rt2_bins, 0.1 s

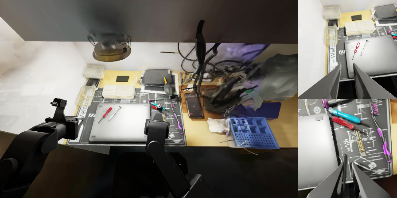R 375 -15 46, 33 -7 -94, -17 -99 1, 20. L 374 313 154, 65 -6 -76, -13 -99 -4, 30. Base. Camera 219 26 594, 50 0 -87, 0 -100 1

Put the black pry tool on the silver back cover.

0 128 128 127 128 128 128 204 124 133 129 127 127 131 180 128 128 128
